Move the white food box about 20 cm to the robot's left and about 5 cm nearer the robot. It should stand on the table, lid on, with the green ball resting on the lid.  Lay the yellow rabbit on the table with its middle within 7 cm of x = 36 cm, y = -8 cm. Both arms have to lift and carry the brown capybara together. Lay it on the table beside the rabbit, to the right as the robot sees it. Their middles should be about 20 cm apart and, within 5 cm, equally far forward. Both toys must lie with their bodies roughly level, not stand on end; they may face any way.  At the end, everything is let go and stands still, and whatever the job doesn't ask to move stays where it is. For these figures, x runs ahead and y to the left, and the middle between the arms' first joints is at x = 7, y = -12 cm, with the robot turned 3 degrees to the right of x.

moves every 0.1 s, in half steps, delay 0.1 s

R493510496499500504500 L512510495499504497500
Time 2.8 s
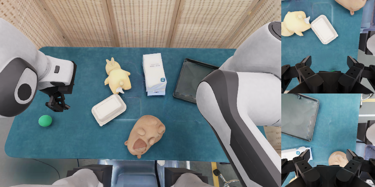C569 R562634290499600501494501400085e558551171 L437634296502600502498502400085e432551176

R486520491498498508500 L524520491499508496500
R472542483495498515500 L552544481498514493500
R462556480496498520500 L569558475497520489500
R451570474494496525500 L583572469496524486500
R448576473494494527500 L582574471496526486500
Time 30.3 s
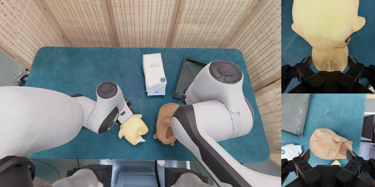C569 R549659286500600500497500400085e569548179 L475701295500600500424500435085e445547236

hold
L500480500
L500460500
L500424500
L499404496
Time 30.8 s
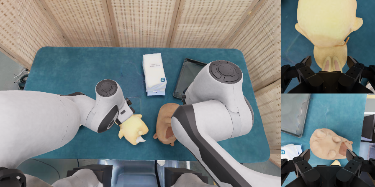C569 R549659286500600500497500400085e569548179 L475696296500600500424500435085e443546231

L492398493
L485402493
L456434494500494500500
L431458493500488500500
L396490490500484500500
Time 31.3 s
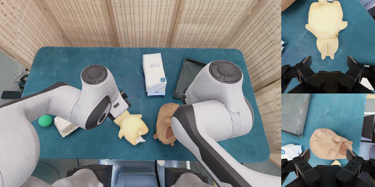C569 R549659286500600500497500400085e569548179 L470674295500600500426500432085e433543208

L385502487501484498500
L380508489501484498500
L383506491500484500500
L385506491500482500500
L383506491500482500500
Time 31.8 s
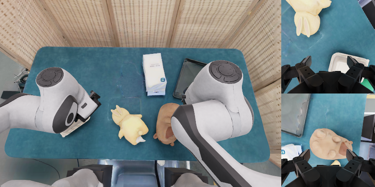C569 R549659286500600500497500400085e569548179 L440675293500600500438500421085e429544198

L382506490502484501500
L383506491502484501500
L385510491500482500500
L385516493500482500500
L384522497500486500500
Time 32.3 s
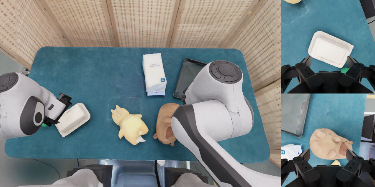C569 R549659286500600500497500400085e569548179 L409677290500600500453500412085e428544198

L387526494500488500500
L393528494500488500500
L401528496500490500500
L423524499500492500500
L439520500501492498500
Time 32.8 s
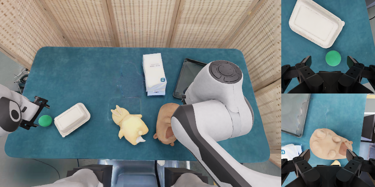C569 R549659286500600500497500400085e569548179 L380684288500600499464499407085e424543213

L466510502
L479506500
L495502503
hold
hold
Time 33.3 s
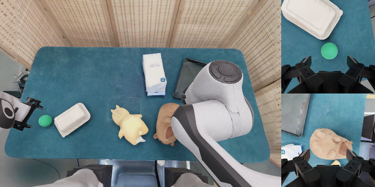C569 R549659286500600500497500400085e569548179 L374685288501600500466500406085e422544219

hold
hold
L496522499502498501500
L490544497
L492570498
L499576502
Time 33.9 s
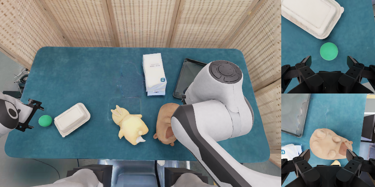C569 R549659286500600500497500400085e569548179 L373693288500600500467500406085e421545227

L503564505
L501550504
L499530504
L497524501
L499514502500500500460
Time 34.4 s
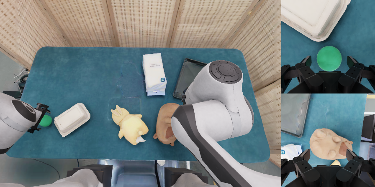C569 R549659286500600500497500400085e569548179 L373705288500600500467500406085e420550243

L501506503500500500460
L501500503500500500460
L502500501500498500460
L502500501500498500460
L502500501500500500460
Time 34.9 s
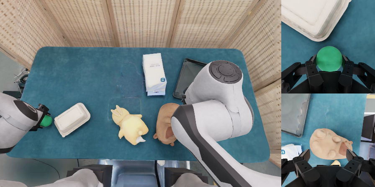C569 R549659286500600500497500400085e569548179 L373706288500600500467500406049e420551245

L502500501500500500460
L500500500500500500460
L501500498500500500460
hold
L501480498
L500462500
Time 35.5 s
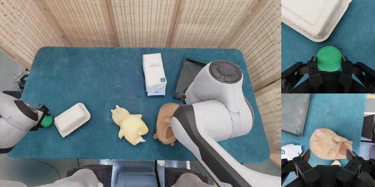C569 R549659286500600500497500400085e569548179 L373706288500600500467500406049e420550241

L502430501
L503416499
L514412496
L526418498
L554446500
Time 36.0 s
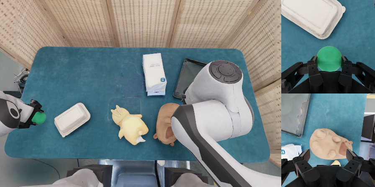C569 R549659286500600500497500400085e569548179 L375688289500600501467501406049e421544222

L574468504
L589494503
L587504504
L584506505
L584506507
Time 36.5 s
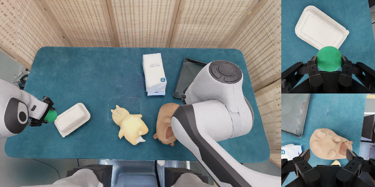C569 R549659286500600500497500400085e569548179 L394683290500600500467500406049e424543208

L570504505
L556504503
L533502502
L522500503
L508498502
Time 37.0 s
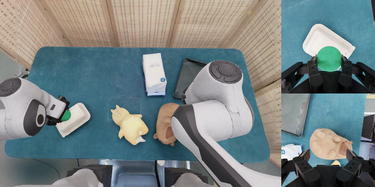C569 R549659286500600500497500400085e569548179 L408684291500600500467500406049e426543207

hold
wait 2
L504510501
L504522501
L502530501
L499528502
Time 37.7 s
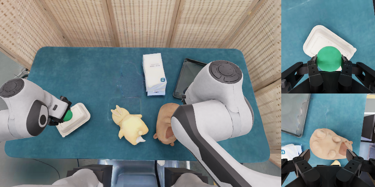C569 R549659286500600500497500400085e569548179 L409688291500600500467500406049e426543210

L499520502
L499518502
L498512499
L497504501
L499500502500500500536
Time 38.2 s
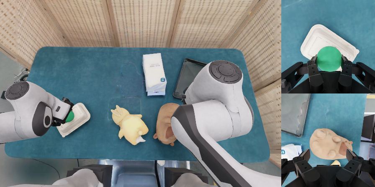C569 R549659286500600500497500400085e569548179 L409691291500600500467500406049e426543216

L499500502500500500536
L500502500498500499536
L500502500498500499529
L500500500500502500521
L497500501500500500512
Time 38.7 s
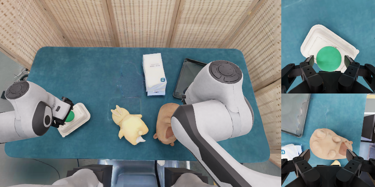C569 R549659286500600500497500400085e569548179 L409691291500600500467500406081e426543216

hold
hold
hold
hold
L500480500
L500458500
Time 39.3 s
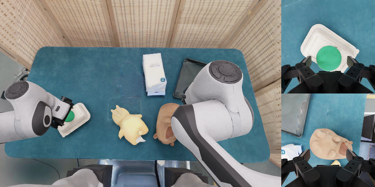C569 R549659286500600500497500400085e569548179 L409691291500600500467500406085e426543212

L498428499
L495416496
L487408496
L480402498
L478414497
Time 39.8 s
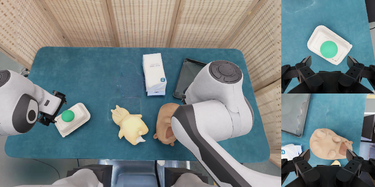C569 R549659286500600500497500400085e569548179 L407669292500600500467500406085e427545194

L482430497
L489460496
L492474498
L497488497
L499496497
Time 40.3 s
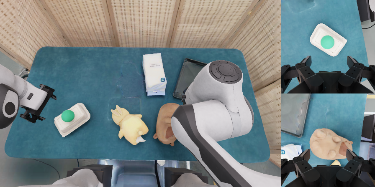C569 R549659286500600500497500400085e569548179 L404659292500600500467500406085e428547185

hold
hold
hold
hold
hold
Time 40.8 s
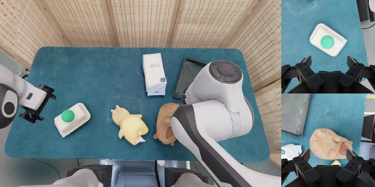C569 R549659286500600500497500400085e569548179 L404659291500600500467500406085e428547185

hold
hold
hold
hold
hold
